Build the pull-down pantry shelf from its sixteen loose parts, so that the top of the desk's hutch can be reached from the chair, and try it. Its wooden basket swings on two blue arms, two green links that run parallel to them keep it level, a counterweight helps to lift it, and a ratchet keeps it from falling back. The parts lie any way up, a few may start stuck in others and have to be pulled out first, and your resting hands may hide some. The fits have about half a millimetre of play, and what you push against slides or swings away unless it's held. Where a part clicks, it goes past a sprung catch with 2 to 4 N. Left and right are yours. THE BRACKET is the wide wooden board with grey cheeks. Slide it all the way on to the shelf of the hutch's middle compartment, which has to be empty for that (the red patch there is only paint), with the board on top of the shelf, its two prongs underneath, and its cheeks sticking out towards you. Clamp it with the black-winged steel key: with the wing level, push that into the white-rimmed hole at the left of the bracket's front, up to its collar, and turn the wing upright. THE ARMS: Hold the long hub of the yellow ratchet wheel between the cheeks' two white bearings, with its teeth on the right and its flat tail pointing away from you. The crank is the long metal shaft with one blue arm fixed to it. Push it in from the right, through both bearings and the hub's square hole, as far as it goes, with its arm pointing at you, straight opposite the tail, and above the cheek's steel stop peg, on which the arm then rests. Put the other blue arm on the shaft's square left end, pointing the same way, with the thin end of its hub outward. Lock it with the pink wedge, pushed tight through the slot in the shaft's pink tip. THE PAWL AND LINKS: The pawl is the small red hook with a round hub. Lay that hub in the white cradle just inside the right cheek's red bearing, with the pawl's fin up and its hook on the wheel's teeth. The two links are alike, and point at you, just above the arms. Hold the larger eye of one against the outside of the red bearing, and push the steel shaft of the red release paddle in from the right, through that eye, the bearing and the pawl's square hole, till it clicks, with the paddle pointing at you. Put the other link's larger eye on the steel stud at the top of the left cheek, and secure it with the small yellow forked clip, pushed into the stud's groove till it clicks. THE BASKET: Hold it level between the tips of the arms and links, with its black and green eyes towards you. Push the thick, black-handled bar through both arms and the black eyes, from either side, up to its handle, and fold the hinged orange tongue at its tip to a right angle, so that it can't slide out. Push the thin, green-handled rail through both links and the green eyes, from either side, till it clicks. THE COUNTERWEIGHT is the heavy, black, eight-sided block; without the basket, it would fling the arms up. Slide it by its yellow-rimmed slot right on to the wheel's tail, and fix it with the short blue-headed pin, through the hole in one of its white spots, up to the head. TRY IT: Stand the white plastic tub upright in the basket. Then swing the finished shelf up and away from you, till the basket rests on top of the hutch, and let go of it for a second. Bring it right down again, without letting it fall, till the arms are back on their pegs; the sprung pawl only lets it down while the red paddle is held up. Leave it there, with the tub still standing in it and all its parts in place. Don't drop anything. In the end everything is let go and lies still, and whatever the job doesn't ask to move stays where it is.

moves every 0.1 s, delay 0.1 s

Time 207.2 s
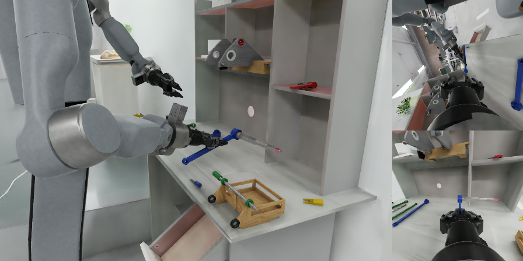C516 R525581487571531563565505424008e453535353 L488549531559526424507593537029e387454587

R472492511502490496493 L493513488503506501500
R468490515503487496493 L499513483502505501500
R472492512502489497493 L499511484502504501500
R473491511502490496493 L499506492
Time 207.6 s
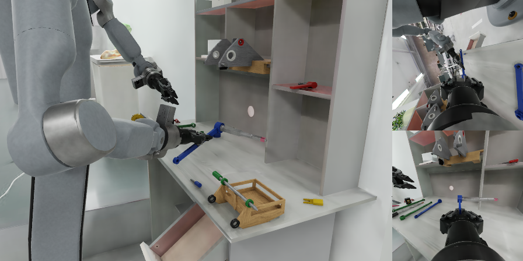C516 R513578492561526575577504436008e453533350 L485554526552530420509591541029e391455587

R469487515503487495493 L499502498
R474490512502489496493
R477490511502489496493e499498497
R470488515503487496493e499499498
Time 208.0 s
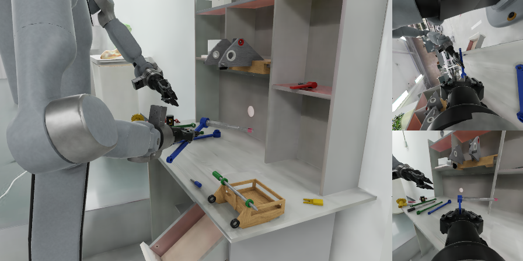C516 R500574498547520586588499452008e454531347 L485555524551531420509591541029e393455587

R477491510503491497493
R475491511502490497493
R471489514502487496493
R476489512502489497493
